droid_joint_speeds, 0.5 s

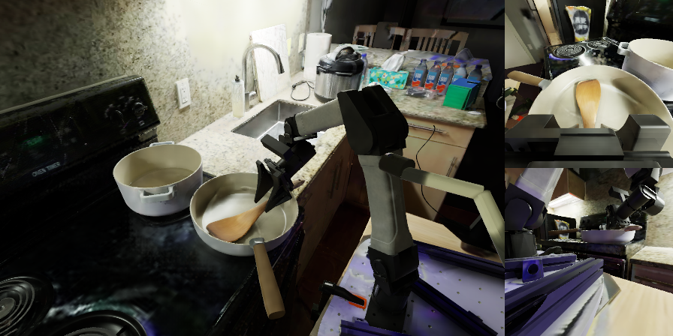R joints -33 116 82 -72 -62 -107, 350 -72 106, 37 81 -46, 91 -42 -1, 45. Camera 65 471 629, 42 -72 -55, -86 -51 0

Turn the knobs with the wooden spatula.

[-0.04, -0.04, 0.19, -0.29, -0.04, 0.00, 0.40]
